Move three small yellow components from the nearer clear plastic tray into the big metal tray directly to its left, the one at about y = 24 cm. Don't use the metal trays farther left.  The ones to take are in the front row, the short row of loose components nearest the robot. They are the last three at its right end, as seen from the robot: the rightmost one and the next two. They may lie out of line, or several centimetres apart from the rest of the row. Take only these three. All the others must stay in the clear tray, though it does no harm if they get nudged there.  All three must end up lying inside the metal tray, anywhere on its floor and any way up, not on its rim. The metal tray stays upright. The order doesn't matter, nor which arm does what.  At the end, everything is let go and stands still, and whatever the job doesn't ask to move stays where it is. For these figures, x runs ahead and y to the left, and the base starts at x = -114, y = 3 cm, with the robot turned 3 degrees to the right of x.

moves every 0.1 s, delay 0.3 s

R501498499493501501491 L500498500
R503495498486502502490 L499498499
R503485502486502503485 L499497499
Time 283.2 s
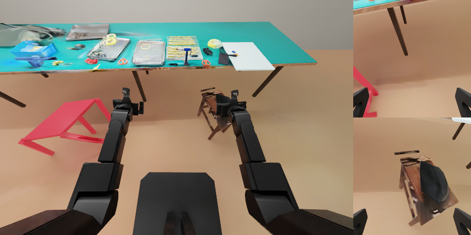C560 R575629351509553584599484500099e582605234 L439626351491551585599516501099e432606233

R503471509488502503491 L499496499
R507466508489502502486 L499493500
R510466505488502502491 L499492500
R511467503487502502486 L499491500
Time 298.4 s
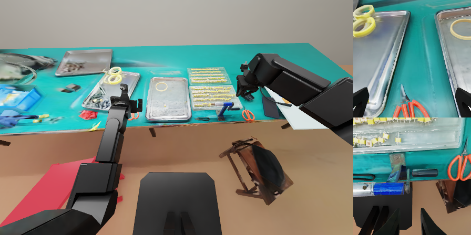C559 R573605345499600500600501501023e614548280 L431620349490552585599516502099e425605231

B520508500
B520508500
B520508500
B520508500
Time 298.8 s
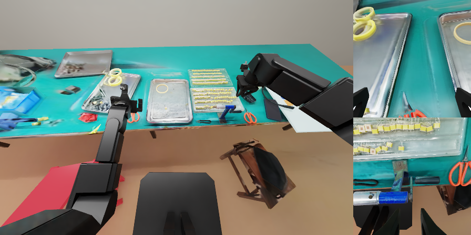C559 R579608349499600500600501500023e619551284 L438623355491552585599516500099e430608238

B519507500
B519507500
B519507500
B519507500
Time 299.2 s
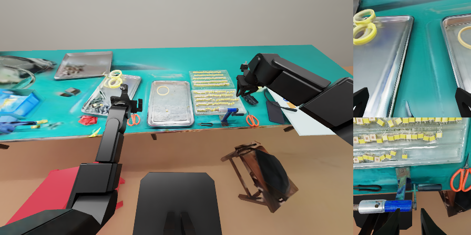C559 R582601345499600500600501501023e623544279 L441616350491552585599516501099e434601232

B515506500
B510504500
B506503500
hold
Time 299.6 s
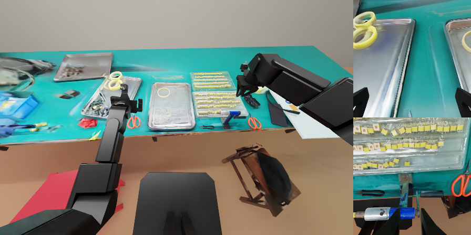C559 R579605346499600500600501500023e620548280 L438620352491552585599516501099e431605234

hold
hold
hold
R500510501500501500500
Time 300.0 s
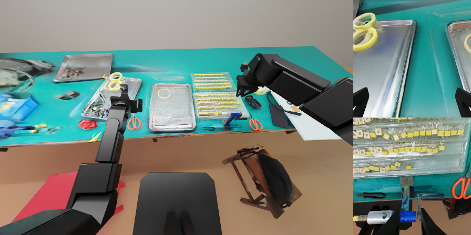C559 R582600348499600500600501502023e623544283 L440615352490552585599516502099e434600235

R499520501500502500500
R501534498499503499500
R498544496498503500500e491508505
R498541496498502500500e492504507
R503537497497502498500
R501533501
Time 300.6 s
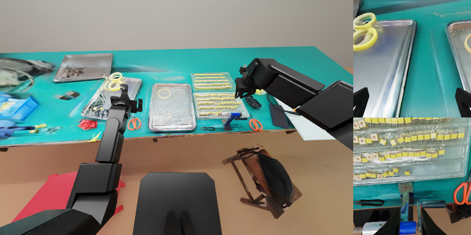C559 R581609350498600503600502498023e621546284 L440615352490552585599516502099e434600235

R498533499498502500500
R499527494497502500500
R501522495498502500500
R500519498e495503503
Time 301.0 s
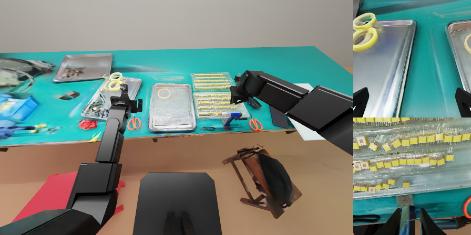C559 R582621350500600502600500496023e618548286 L440615352490552585599516502099e434600235

R499521496498502501500e494503504
R500518496
R500511499
R499511498
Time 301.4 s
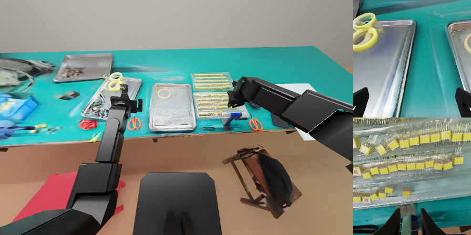C559 R582628349500600501600500494023e616551286 L440615352490552585599516502099e434600235

R499513496
R499515495
R499515494
R498513495
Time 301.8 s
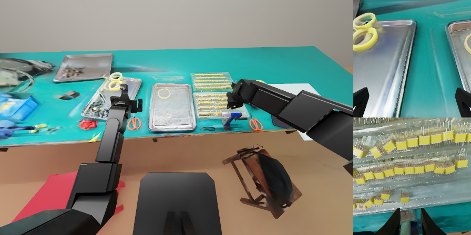C559 R582630351500600502600500494023e615552287 L440615352490552585599516502099e434600235

R498509495
R498507495
R499507494
R499507495
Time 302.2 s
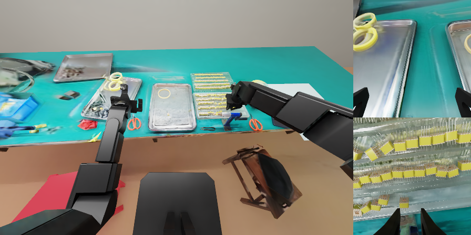C559 R582632350500600502600500493023e614553287 L440615352490552585599516502099e434600235

R499507494
R499505496
R499503498
hold
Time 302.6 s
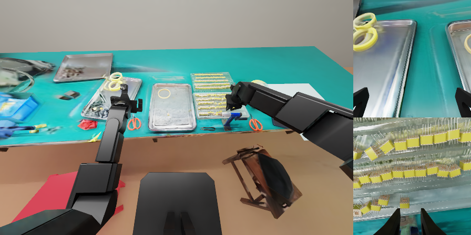C559 R582633350500600501600500493023e614553287 L440615352490552585599516502099e434600235

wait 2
R498502499
R496503498
R494505498
R494505498
R497505499
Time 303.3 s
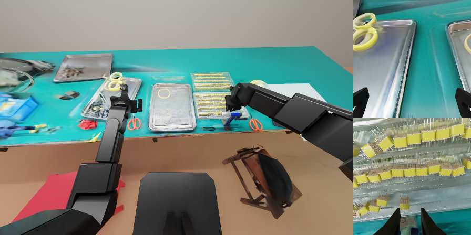C559 R581635349500600501600500494023e613554287 L440615352490552585599516502099e434600235

R500505499
R502506499
R501507499
R501507500
